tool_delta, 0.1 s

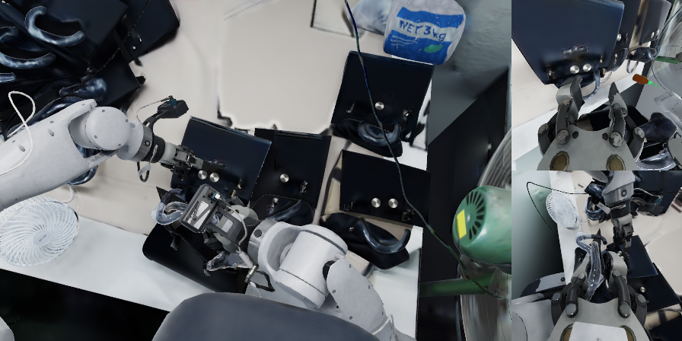R -102 708 160, -76 49 44, 50 0 86, 26. L -134 847 297, 62 78 -1, 75 -60 -27, 46. Camera 1028, 0 95 32, 100 0 0

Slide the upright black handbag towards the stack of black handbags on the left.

R510501492498502501474 L500499499500500500501
